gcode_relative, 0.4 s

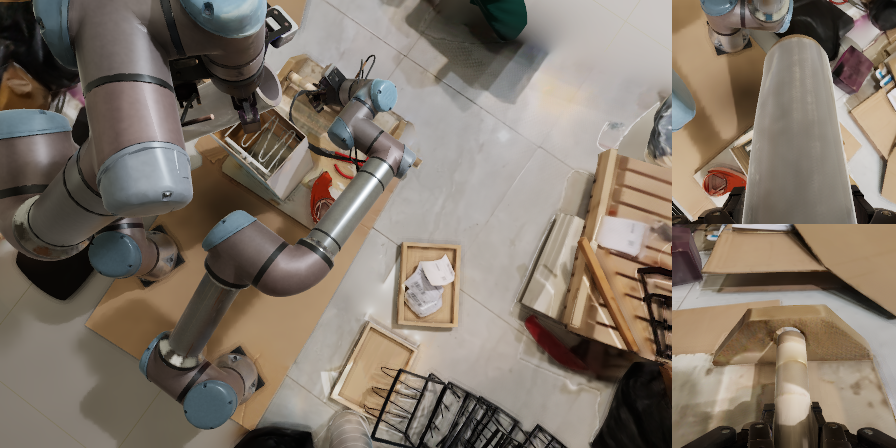R 682 351 65, -30 63 -72, 93 35 -9, 30. L 477 209 581, -9 17 -98, 33 94 13, 79. Camera 453 -96 1204, 5 7 -100, 82 -57 0

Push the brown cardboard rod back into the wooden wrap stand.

T1 G91 G1 X-1.8 Y2.5 Z0.0 A0.0 B-0.1 C0.4 S0.0
T2 G91 G1 X0.0 Y0.0 Z0.0 A0.0 B0.0 C0.0 S38.0
